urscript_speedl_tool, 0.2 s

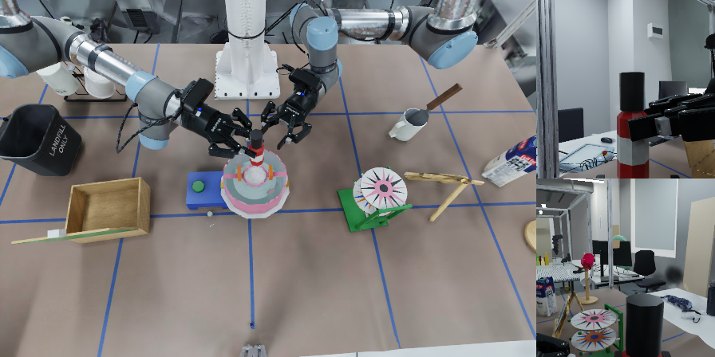R -8 530 323, 89 16 -42, -43 1 -90, 36. L 30 570 372, -58 3 -81, -81 1 58, 58. Camera 823, 4 91 42, 100 -4 0

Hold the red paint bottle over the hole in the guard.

speedl(in_tool([0.000, 0.000, 0.000, 0.00, 0.00, 0.00]), a=5) # right
rq_move(255) # right
speedl(in_tool([-0.001, 0.001, 0.038, 0.00, 0.00, 0.00]), a=5) # left
rq_move(87) # left
